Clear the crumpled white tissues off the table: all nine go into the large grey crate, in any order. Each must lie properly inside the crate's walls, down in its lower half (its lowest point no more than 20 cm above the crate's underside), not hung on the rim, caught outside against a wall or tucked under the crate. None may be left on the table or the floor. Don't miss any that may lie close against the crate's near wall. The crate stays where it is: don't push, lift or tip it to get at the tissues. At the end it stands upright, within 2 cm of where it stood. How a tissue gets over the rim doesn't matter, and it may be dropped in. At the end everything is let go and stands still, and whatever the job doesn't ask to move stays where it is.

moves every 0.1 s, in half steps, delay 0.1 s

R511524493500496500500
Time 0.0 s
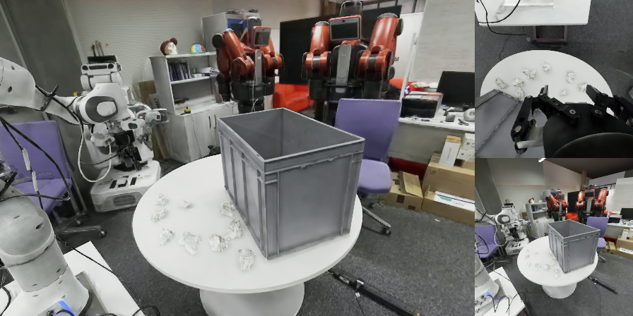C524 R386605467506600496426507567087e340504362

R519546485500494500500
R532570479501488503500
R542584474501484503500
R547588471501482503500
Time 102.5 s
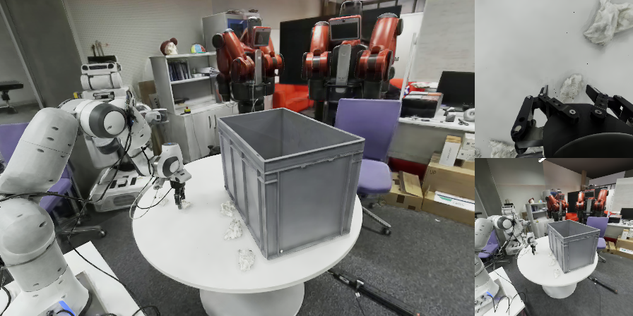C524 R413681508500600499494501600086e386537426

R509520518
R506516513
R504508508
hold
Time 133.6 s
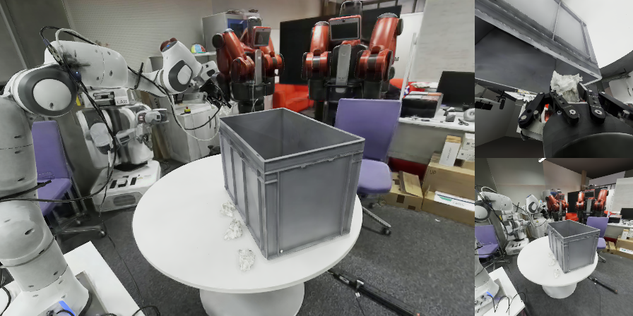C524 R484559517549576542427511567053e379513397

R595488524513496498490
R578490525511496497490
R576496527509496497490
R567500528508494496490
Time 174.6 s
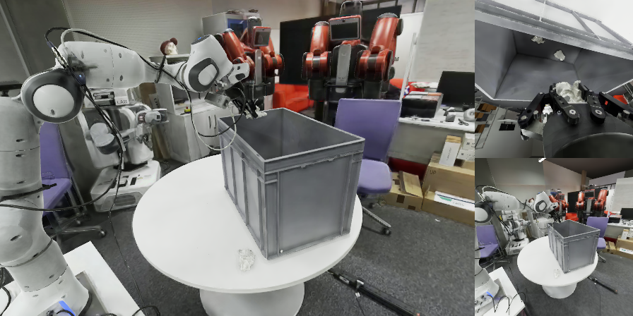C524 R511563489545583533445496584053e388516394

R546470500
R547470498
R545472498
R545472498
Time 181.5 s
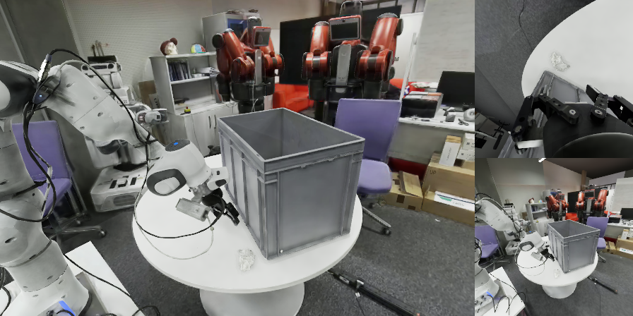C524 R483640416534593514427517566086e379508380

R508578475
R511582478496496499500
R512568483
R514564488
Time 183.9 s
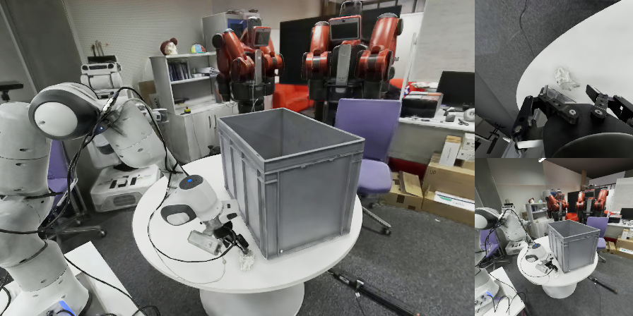C524 R488666410534593511425520564086e402522384

R494498500
R496496499
R498496499
R500496500
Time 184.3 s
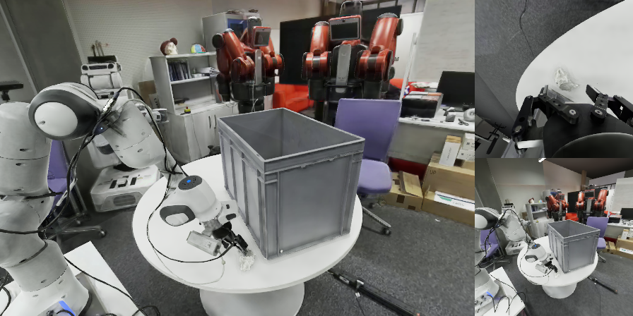C524 R488667410534593511425520563086e402522384

R500496500
R500496500
R500496500
R500496500
R500496500
R500496500
R500496500
R500496500
R500496500
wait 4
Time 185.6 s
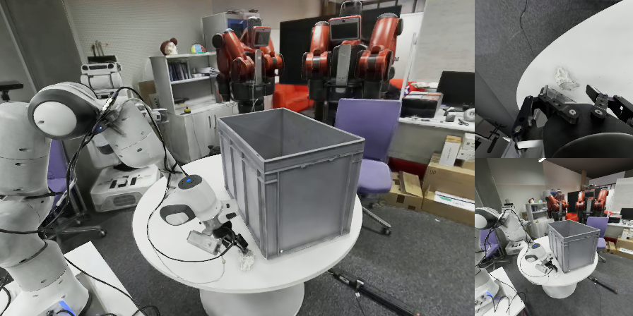C524 R488666410534593511425520563086e402521384

hold
R499508496498500506500
R501514490497500510500
R506518487496500511500
R513516492497502510500
R517518499498502508500
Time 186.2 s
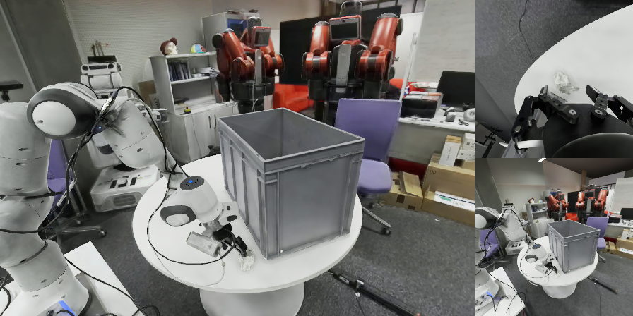C524 R487668408530595510424518563086e402521384

R520524504498502508500
R521530507498502508500
R523532505498502506500
R525540506
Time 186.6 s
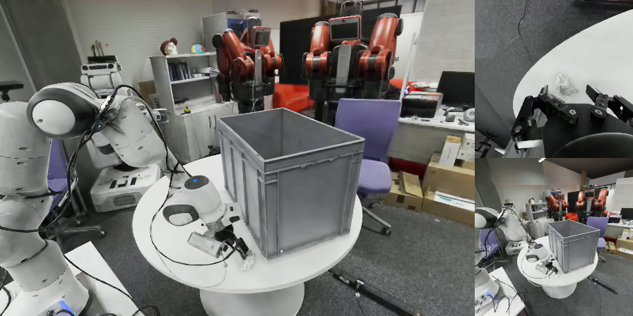C524 R487668407527596509423516562086e402522385

R525546506
R527550507
R527548507
R530546505
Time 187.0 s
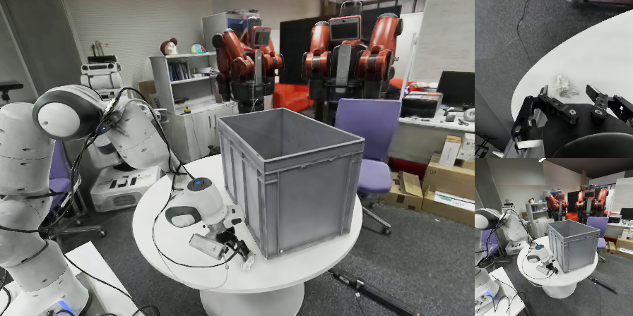C524 R487671407525596509423515562086e404523385

R532546506
R532548506
R532544506
R532544506
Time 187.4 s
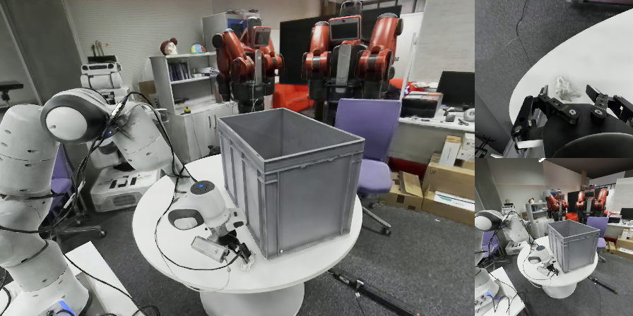C524 R488675407525597508423514562086e406526386

R529544507
R529544507
R529544509
R528542511
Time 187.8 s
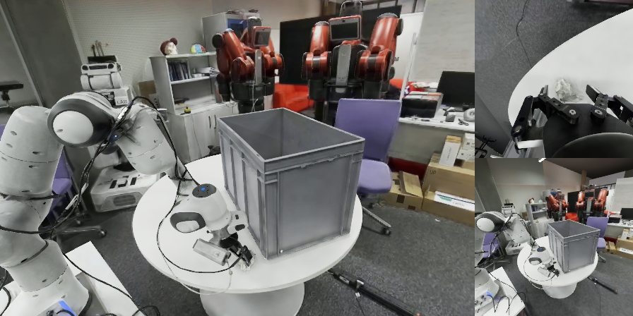C524 R489677407525597508423514562086e408528387

R526536511
R524530510
R524526510
R522524509
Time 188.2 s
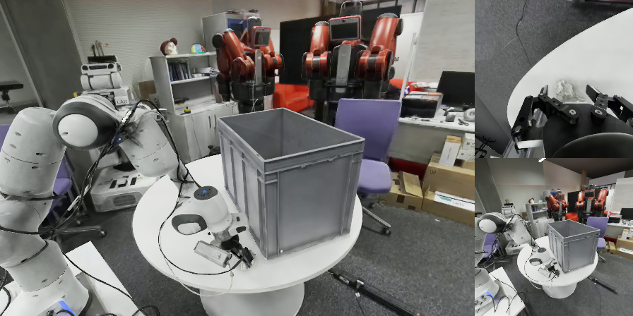C524 R490679407525597508423515562086e410530387

R522524509
R518522508
R513518506
R507512504
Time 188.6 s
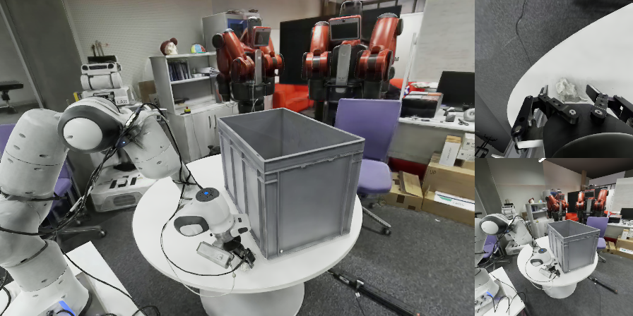C524 R492681408526596508423515562086e412531387

R501502503
R498496499
R496492499
R496492499
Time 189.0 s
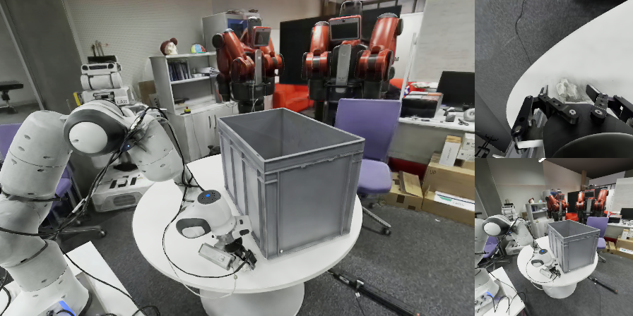C524 R493683408526596508424515563086e413533387

R496492499
R496492499
R496492499
R496492499
R496492499
R496494499
R494496498
R492498498
R490500497
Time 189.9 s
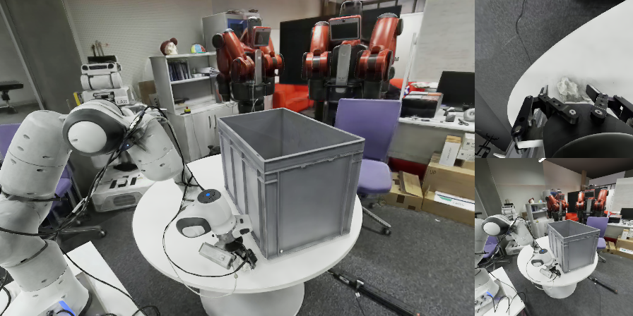C524 R493682408527596509424516563086e413533387

R492500498
R494500498
hold
hold
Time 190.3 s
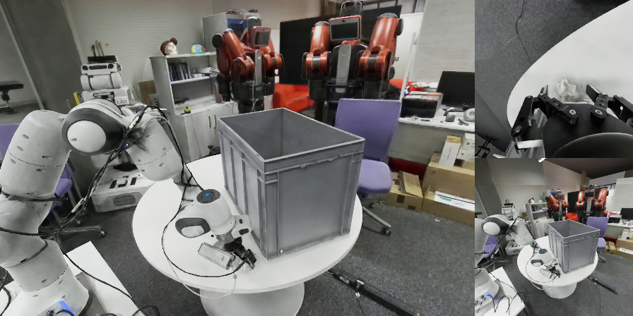C524 R492682408526596508424515563086e413533387

hold
hold
R500500500500500500460
R500500500500500500460
R500500500500500500460
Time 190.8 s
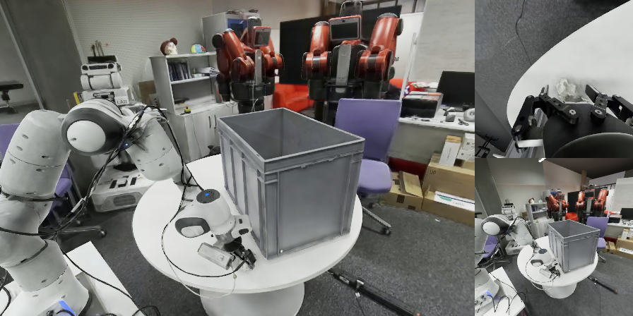C524 R492682408526596508424515563076e413533387

R500500500500500500460
R500500500500500500460
R500500500500500500460
R500500500500500500473
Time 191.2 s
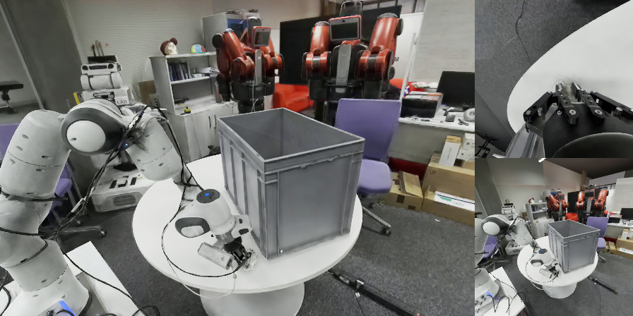C524 R493682408526596508424515563018e412532387

R495506503499500502490
R497506501
R501504503
R503502503
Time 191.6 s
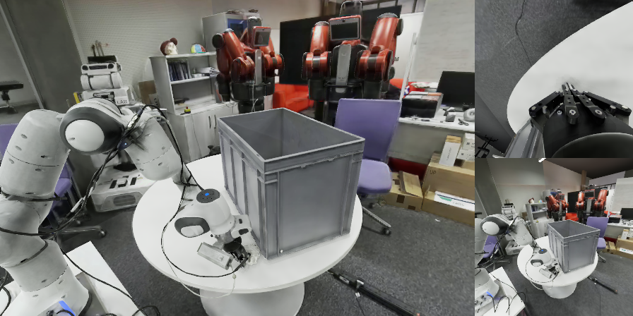C524 R492682408526596508424515563000e412532387

R503502503
R503502503
R504502501
R504502501
R504502499
R504502499
